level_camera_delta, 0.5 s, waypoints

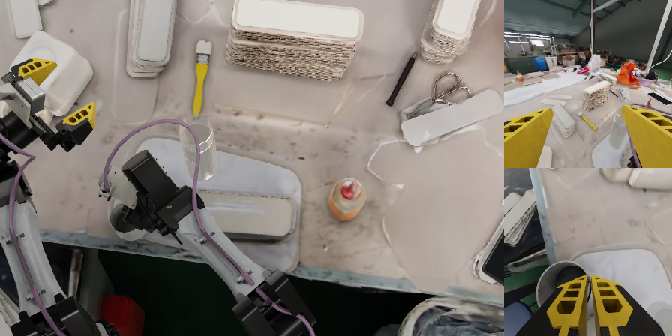R -216 1401 372, -51 83 23, 39 -2 92, 4. L -279 1100 480, 72 1 69, 69 -2 -72, 94. Camera 1476, 1 95 30, 100 -1 0

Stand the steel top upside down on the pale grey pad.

R502498498497500501496 L499498501501499500501
